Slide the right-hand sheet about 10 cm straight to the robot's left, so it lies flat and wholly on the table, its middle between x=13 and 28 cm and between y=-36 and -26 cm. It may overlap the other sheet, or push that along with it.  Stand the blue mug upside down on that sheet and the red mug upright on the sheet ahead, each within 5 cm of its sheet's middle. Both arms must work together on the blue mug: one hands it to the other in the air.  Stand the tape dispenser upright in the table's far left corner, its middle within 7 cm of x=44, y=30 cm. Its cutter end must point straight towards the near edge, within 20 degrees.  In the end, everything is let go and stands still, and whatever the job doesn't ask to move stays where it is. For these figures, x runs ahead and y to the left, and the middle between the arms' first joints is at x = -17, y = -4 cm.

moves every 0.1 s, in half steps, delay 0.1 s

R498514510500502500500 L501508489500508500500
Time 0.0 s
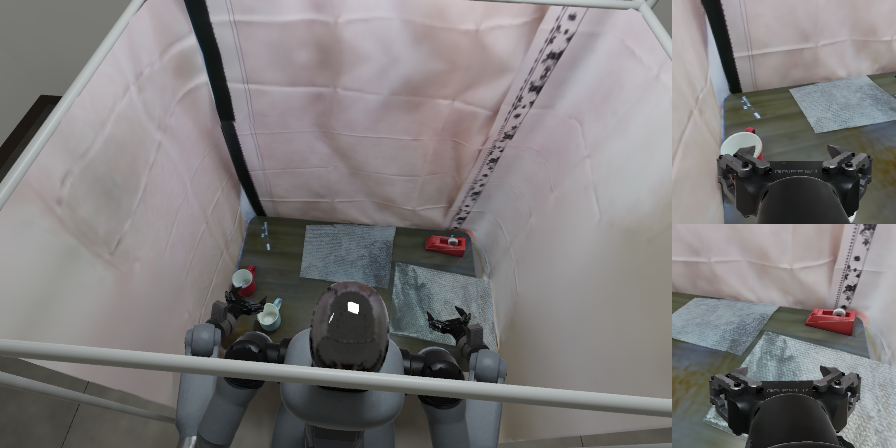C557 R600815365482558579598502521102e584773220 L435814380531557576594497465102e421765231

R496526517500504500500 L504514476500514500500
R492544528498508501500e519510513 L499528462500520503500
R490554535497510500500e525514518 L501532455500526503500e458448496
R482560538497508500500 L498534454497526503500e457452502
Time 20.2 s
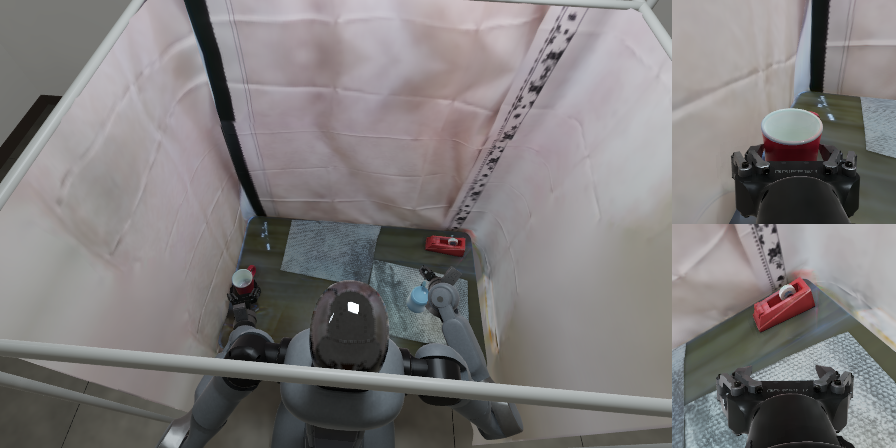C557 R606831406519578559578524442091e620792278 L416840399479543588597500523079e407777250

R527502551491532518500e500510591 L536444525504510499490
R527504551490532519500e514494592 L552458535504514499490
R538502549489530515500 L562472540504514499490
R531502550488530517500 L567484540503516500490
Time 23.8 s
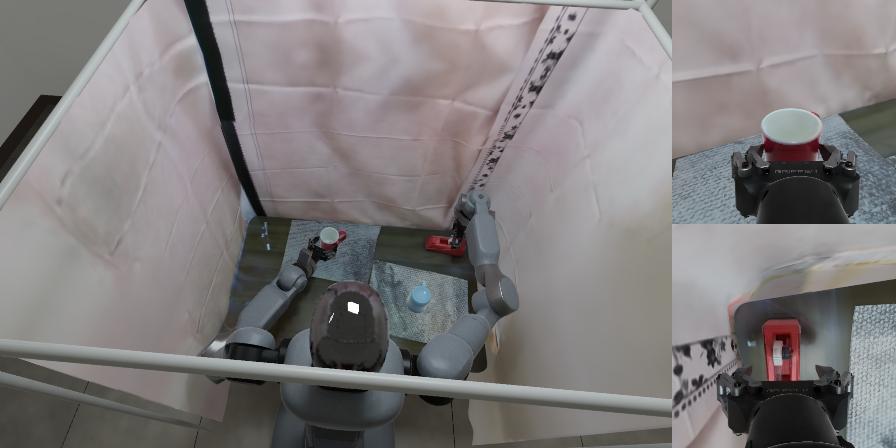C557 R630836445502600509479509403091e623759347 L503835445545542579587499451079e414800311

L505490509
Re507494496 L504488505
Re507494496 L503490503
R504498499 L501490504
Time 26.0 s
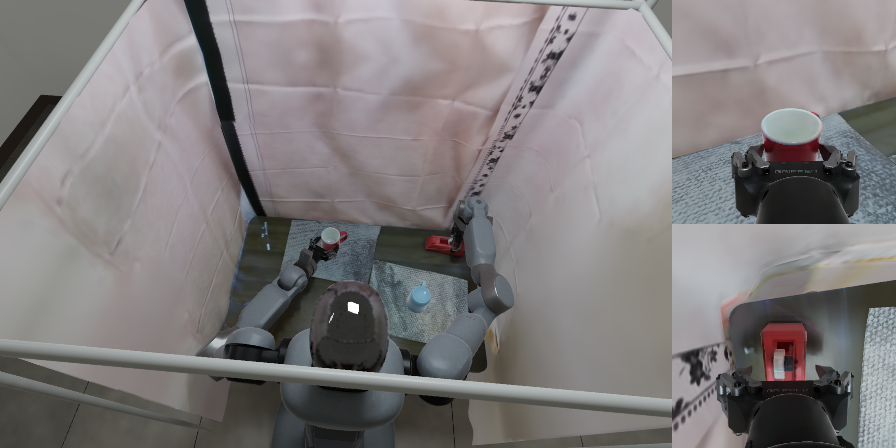C557 R632848446502600509479510403091e620761349 L503838447545541579587499451079e414800313

R497526500 L502512496500500500523
R497522500 L502510496500500500523
R497516500500498500460 L498500491498500501520e488494502
R499510498500498500460 L494494487497500503507e484490500
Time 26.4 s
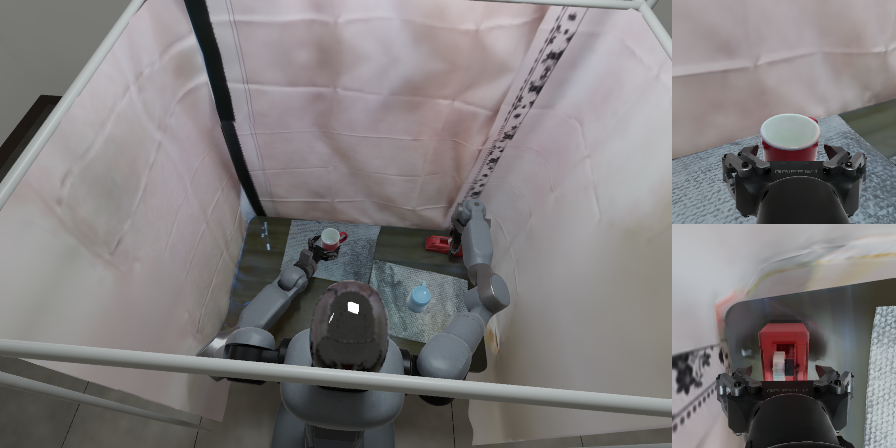C557 R632851446502600509479510403081e618762350 L503837447545540580587498451100e413800313

R499506498500500500460 L494478484
R498506501500500500460e493510501 L495466481
R498496501500500500460e496508498 L489464481
R498488501500500500460 L490470482
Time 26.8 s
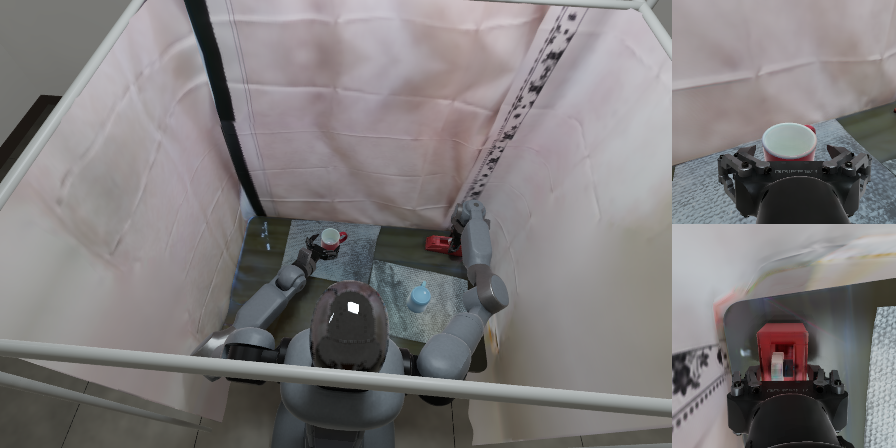C557 R632852446502600509479509403064e618763350 L502829444545540580587499451101e410798312

R497486500 L493482485
R498472504 L495486488
R498460504 L494488487e478484505
R499464508 L495496491e478484508
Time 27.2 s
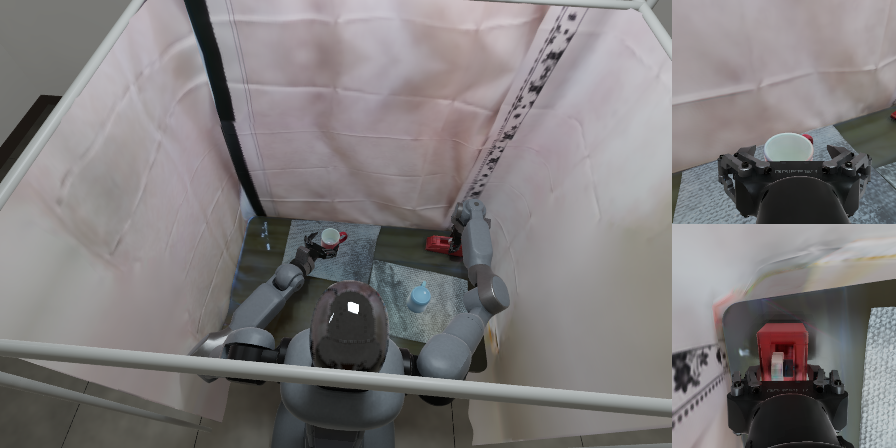C557 R632848445502600508479508403064e619763350 L501824442545540580587498451101e408797311

R496474508 L501506494
R497480505 L501512494
R498480504 L499512496
R499484506 L499512496e486488509
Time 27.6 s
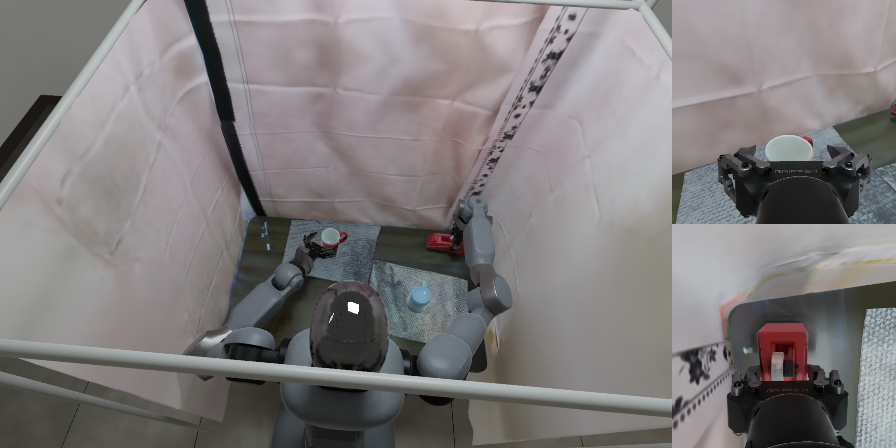C557 R632845445503600508479509403064e620762349 L501823442545540580587499451101e406795312

R497490505 L499510496e486488509
R497492505 L497504500
R497494505 L499504498
R497494505 L499504498
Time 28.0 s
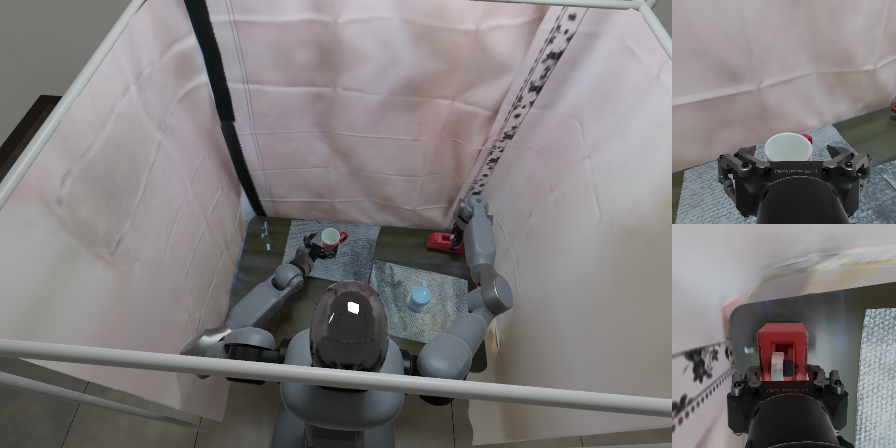C557 R632844446502600509479509403064e620761349 L501824442545541579587499451101e405794313

R497494505
R497496503
hold
hold
hold
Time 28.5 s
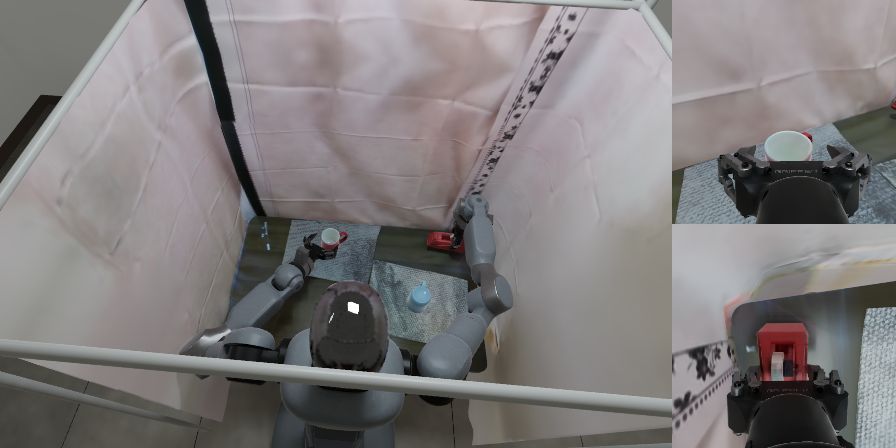C557 R632843446502600509479509403064e620761349 L501824441545541579587499451101e405794313

hold
R484496500503494500490 L513492494504502502489
R469490500506488501490 L525486487509502505489
R450484500506482501490 L545474476515504506492
R441482498507478499490 L558468467518506506500
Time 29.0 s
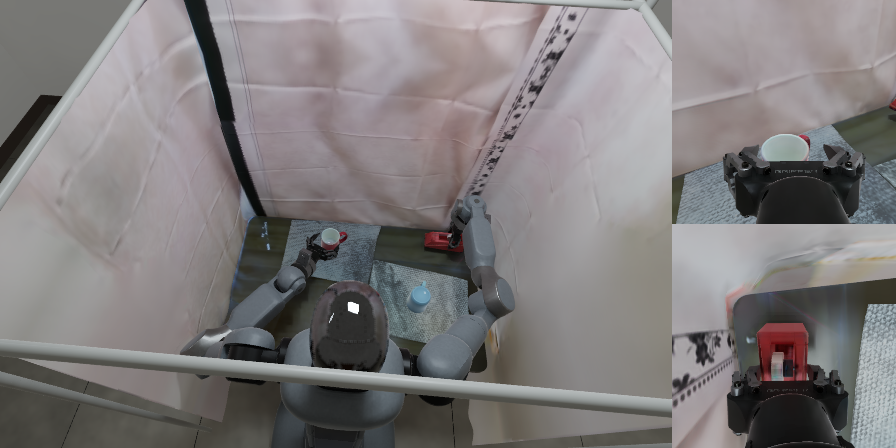C557 R626842446501599512486512402064e622763346 L505822440544537582587505450091e406795313

R431480498509474498490 L562470462519506507500
R431480498509474498490 L560470463519506507500
R431480498510474499490 L557472465518506506500
R431480495510474499490 L554472468518504506500
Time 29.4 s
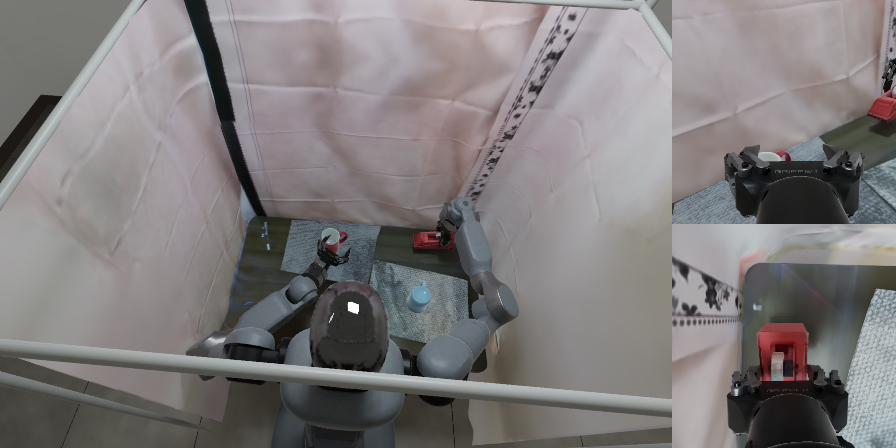C557 R612838446499598518504518402064e624765342 L516815433545528585584518449091e409797313

R432480497509474498490 L548474470515504506500
R429480499510474499490 L545474473514504504500
R429480499510474499490 L537476479512504505500
R432480497509474498490 L537480479511504504500
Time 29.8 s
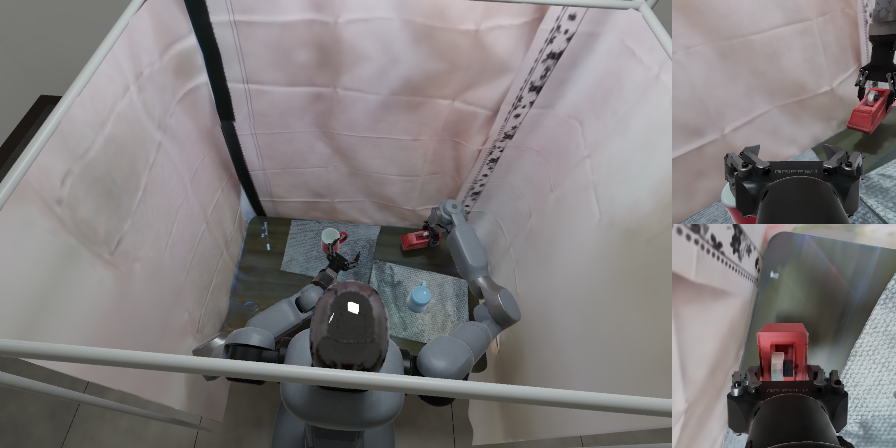C557 R598833445496597524521524405064e625766340 L525811428546521586582527449091e412799313

R431480498509474498490 L528482484511502504500
R429480499510474499490 L527484485508502504500
R428480501510474499490 L521486488507502502500
R426480499510474499490e502492506 L518488490
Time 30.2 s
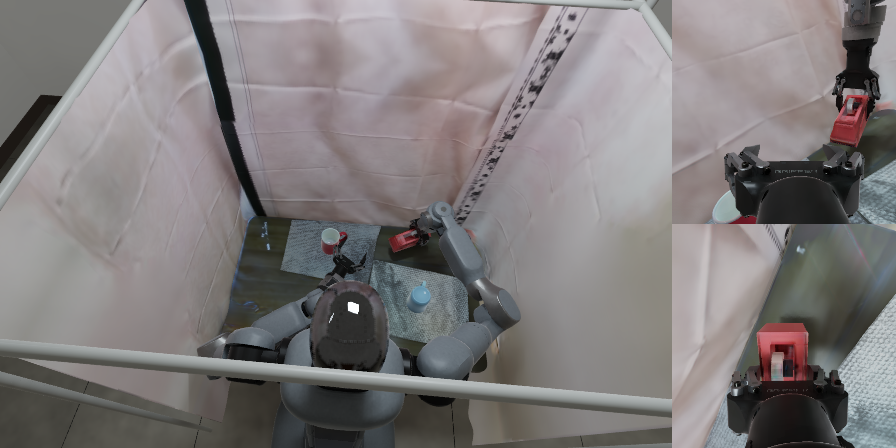C557 R585829444492596528538529412064e625766340 L530808425547517587581532450091e414800314

R426478499510474499490e501490507 L510494494
R430476501510474499490 L504496499
R430476501510476499490
R425478500510474499490
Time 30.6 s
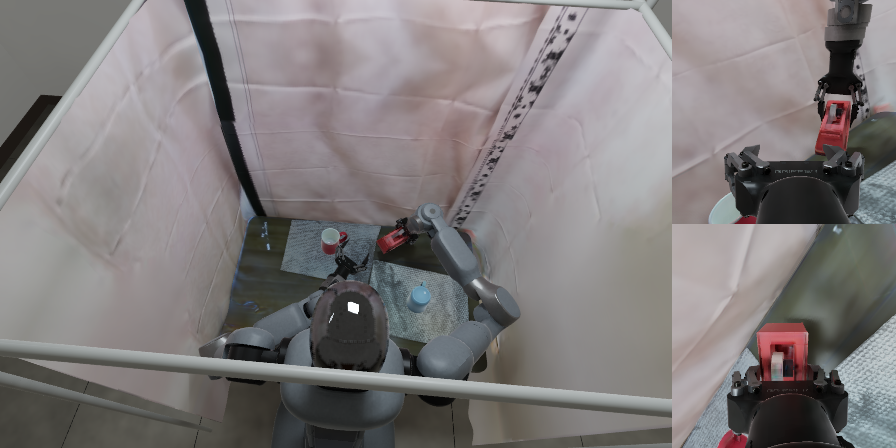C557 R571825444487594532553534422064e625766341 L531807424547516587580532450091e415800314

R425478500510474499490 Le495496509
R430478501510476499490 Le495494509
R433478501508476501490
R438480500508478501490e493486516
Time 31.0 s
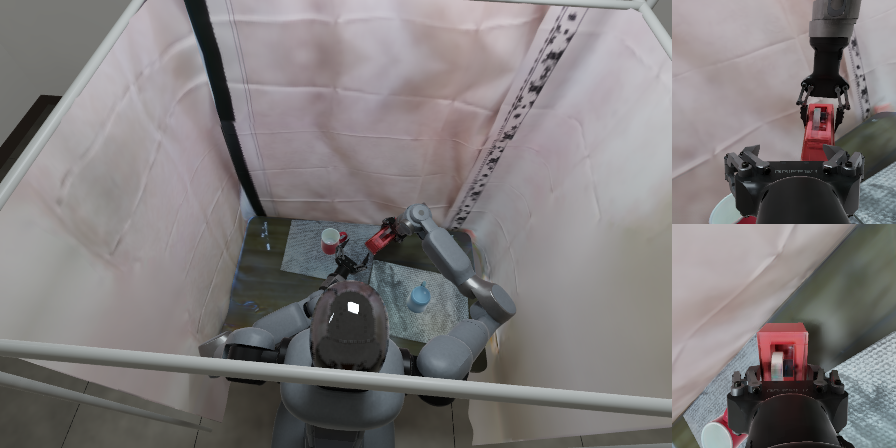C557 R558822443482592535564538433064e623766343 L531807424547516587580532450091e414800315

R443482501508482501490e496484517
R450484500507482499490
R469488500504488499490
R473490502503492500490
